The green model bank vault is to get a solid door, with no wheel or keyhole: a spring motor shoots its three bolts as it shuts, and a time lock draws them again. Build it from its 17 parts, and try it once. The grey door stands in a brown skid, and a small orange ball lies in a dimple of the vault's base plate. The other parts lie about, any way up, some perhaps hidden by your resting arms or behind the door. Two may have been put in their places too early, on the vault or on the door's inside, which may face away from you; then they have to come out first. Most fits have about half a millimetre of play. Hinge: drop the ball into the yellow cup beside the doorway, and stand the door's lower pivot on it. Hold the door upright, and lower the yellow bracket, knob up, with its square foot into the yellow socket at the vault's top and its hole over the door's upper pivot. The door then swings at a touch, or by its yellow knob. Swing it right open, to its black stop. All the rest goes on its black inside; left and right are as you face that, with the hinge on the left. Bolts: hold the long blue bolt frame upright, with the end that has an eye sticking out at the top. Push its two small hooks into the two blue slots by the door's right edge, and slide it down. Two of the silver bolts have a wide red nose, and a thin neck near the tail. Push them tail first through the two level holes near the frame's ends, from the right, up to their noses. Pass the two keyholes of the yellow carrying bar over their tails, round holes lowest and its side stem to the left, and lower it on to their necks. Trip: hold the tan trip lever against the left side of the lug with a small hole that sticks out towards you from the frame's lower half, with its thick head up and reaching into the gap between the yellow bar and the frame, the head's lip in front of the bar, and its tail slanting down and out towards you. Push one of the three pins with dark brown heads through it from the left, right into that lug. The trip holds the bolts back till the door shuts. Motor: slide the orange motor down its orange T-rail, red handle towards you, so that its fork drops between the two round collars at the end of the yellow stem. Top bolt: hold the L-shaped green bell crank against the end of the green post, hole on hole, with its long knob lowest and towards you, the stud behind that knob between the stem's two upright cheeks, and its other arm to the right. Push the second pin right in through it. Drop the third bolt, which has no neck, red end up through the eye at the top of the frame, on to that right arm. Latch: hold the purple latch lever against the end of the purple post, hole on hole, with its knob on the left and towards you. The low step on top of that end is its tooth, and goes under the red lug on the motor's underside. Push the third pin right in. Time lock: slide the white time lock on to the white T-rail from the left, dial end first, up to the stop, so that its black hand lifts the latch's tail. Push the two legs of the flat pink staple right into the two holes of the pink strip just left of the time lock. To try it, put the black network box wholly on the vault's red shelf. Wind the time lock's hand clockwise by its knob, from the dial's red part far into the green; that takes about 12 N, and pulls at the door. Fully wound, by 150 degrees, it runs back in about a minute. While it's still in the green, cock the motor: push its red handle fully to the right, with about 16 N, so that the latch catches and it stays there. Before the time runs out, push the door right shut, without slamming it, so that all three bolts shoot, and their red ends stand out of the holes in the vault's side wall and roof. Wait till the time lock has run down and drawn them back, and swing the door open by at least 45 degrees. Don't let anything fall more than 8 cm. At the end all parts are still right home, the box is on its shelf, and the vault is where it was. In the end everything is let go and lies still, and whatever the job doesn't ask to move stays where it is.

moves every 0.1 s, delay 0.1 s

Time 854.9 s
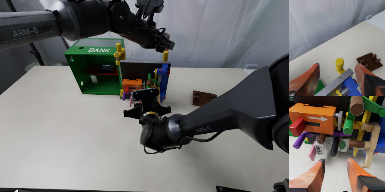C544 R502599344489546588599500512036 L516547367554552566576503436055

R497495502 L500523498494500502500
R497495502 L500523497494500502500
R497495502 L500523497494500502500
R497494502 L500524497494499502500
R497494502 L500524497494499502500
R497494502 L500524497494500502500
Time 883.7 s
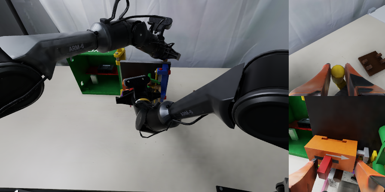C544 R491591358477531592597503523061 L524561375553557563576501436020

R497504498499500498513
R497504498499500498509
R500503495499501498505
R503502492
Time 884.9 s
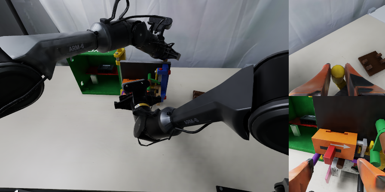C544 R492591351479533592598502522073 L524561375553557563576501436020

R503494486
R503494488
R503495490
R503496493
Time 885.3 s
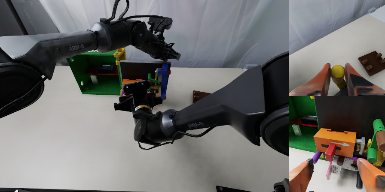C544 R492590349479533592598502522073 L524561375553557563576501436020

R502497494
R502497494
R502497494
R502497494
R502497494
R502497494
R502497494
R501497494
R501497494
R502497496
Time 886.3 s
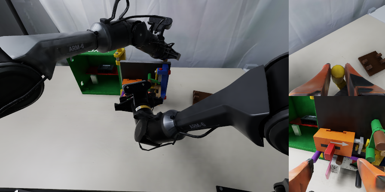C544 R493590348479533592598502521073 L524561375553557563576501436020

R501498496
R501498496
R501498496
R501498497
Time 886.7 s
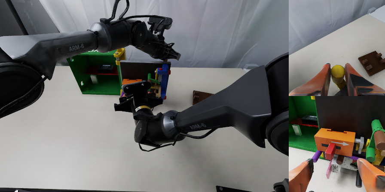C544 R493590348479533592598501522073 L524561375553557563576501436020

R501498497
R501498497
R501498497
R501498497
R501498497
R501499498
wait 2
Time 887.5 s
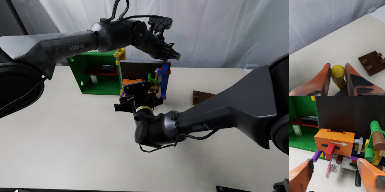C544 R493589347479533592598501522073 L524561375553557563576501436020

hold
hold
R516486490502495498526
R533473481503491496526
R544465477506486494514
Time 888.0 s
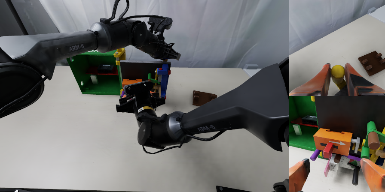C544 R498585344476532592597498526097 L524561375553557563576501436020

R547464477509482494500
R544465491512485497500
R540464504514488501500
R534465513515491504500
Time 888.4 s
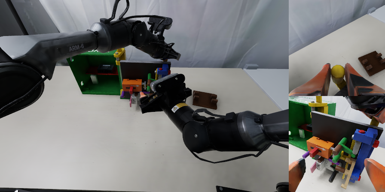C544 R514572341463521590591490540099 L524561375553557563576501436020

R532465515515491506500
R529471509512490505500
R527476504510489505500
R524486495506488503500
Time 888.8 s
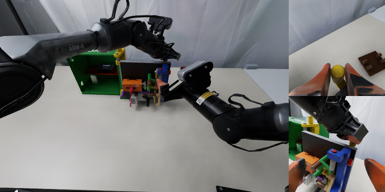C544 R526562345454505589588489546099 L524561375553557563576501436020

R522493490503487502500
R521503483498487500500
R520510478495486499500
R517519473490486498500
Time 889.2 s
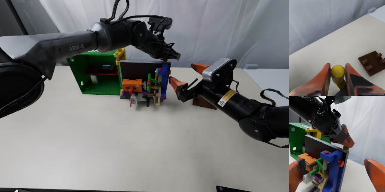C544 R534560341443503582581489557099 L524561375553557563576501436020

R515523471488488499500
R510520476489491499500
R507518480490493499500
R506516483491495499500
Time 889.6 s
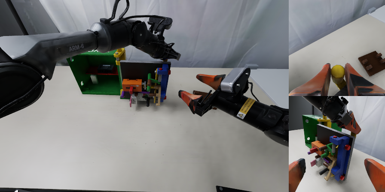C544 R538566333433513574574494568099 L524561375553557563576501436020

R506514485492497499500
R505512487493498499500
R504510490494498500500
R504509493495499500500
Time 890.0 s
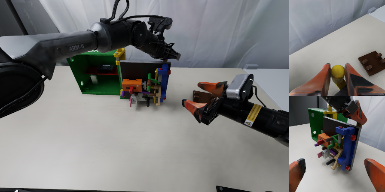C544 R539570328431519570571498571099 L524561375553557563576501436020

R504508494496499500500
R504508494496500500500
R504507494496500500500
R503506495496500500500
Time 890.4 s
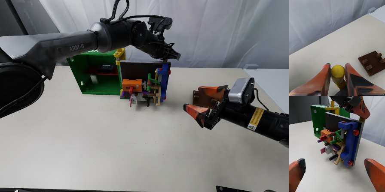C544 R540572325430522568570500572099 L524561375553557563576501436020

R503504497497500500500
R503503499
R503502500
R502501501
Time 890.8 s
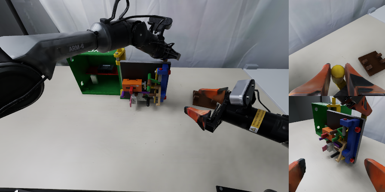C544 R540573324429523567569501572099 L524561375553557563576501436020

R502501501
R502502501
R502502501
R502502501
R502501501
R502502501
R502502501
R502501501
R502501501
R502501501 L500500494500501500505
R502502501 L499501487
R502502501 L497502477500502500500
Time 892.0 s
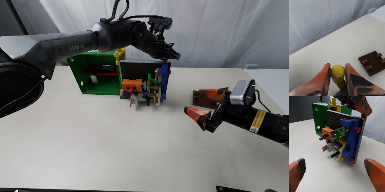C544 R540573324429523567569501572099 L524561375553556564576501436020

R502502501 L496502466499504501500
R502502501 L493503456498504502500
R502501502 L489503452497505502500
R502501502 L490503461497504502500
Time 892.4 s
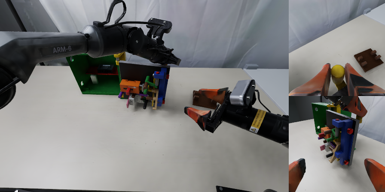C544 R540573324429523567569501572099 L523561365555555563574501433020

R502501501 L486503461497504502500
R502501501 L482503458498503502500
R502501501 L480503458498503502500
R502501501 L476503459497503502500
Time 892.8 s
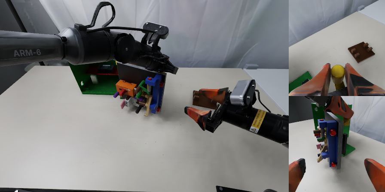C544 R540573324430523567569501572099 L520561355557555561572501431020

R501501501 L472504460498502502500
L472504462497502502500
L468504465498500502500
L464504467498500502500
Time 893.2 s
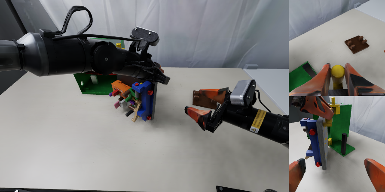C544 R540573324430523567569501572099 L512561344558555560571501430020

L464504469498499502500
L462504472498498502500
L458504474498497502500
L459504476497497501500
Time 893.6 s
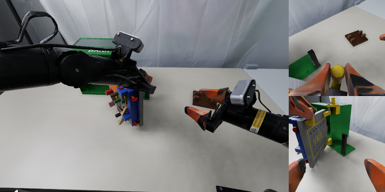C544 R540573324430523567570502572099 L501561334557555561572501431020

L457504480497495502500
L454505483497494502500
L455505484497493501500
L452505488498491502500
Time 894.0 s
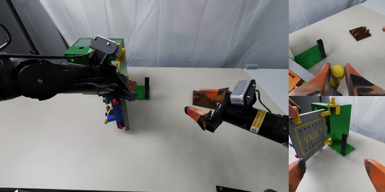C544 R540573324430523567570502572099 L488561330554555564576501435020

L451505492498490502500
L453505493497489502500
L452505498498488502500
L450505501498486502500
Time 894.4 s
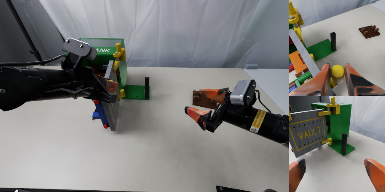C544 R540573324430523567570502572099 L477561328548555569582500443020

L452505502498487502500
L452505507498486502500
L452505510498485502500
L456505511498486502500
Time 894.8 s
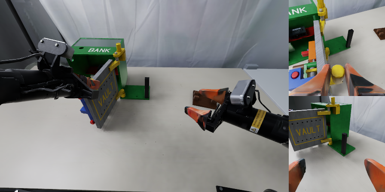C544 R540573324430523567570502572099 L461561331535556575591500458020

L458504515499486502500
L459504518499486502500
L464503518499487501500
L466501521499488501500
